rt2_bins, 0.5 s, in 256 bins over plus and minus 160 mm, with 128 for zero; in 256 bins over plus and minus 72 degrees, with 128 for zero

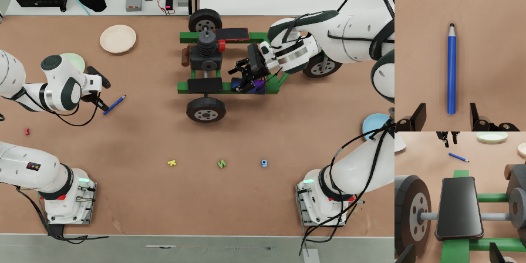R 427 -149 156, -6 81 -59, 100 5 -3, 89. L 357 436 65, 10 -9 -99, -66 -75 0, 55. Camera -171 -11 1026, 38 0 -92, 1 -100 0

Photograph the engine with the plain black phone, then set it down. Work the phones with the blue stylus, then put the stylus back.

0 128 127 128 128 128 127 0 128 128 129 128 128 128 95
